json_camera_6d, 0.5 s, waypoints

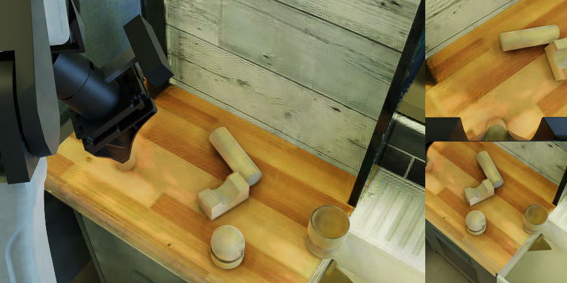R -128 10 754, 47 40 79, 35 73 -58, 25. Camera 633, 0 -62 -79
{"arm": {"position": [-0.128, 0.010, 0.754], "rotation": [0.810, -0.550, -0.204, 0.350, 0.732, -0.584], "gripper": 0.025}}

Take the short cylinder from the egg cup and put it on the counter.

{"arm": {"position": [-0.128, 0.010, 0.754], "rotation": [0.809, -0.551, -0.203, 0.351, 0.731, -0.585], "gripper": 0.020}}
